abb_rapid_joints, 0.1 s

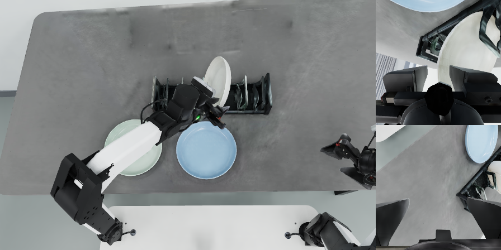R joints -37 68 63 -88 -34 -4, 183 -321 176, 29 48 -83, 46 69 56, 87. L joints -39 101 68 -4 14 0, 366 -36 136, 46 -67 -58, 74 65 -16, 39. Camera -1 0 916, 36 8 -93, 2 -100 -7
T_ROB_R: MoveAbsJ [-37.4,68.0,63.1,-88.0,-34.1,-4.3], vmax, fine, tool0;
T_ROB_R: g_MoveTo 87.4;
T_ROB_L: MoveAbsJ [-38.9,100.5,68.0,-4.4,13.8,-0.4], vmax, fine, tool0;
T_ROB_L: g_MoveTo 38.6;

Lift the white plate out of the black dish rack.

T_ROB_R: g_MoveTo 88.0;
T_ROB_L: MoveAbsJ [-39.0,100.6,68.1,-4.3,13.5,-0.7], vmax, fine, tool0;
T_ROB_L: g_MoveTo 0.0;
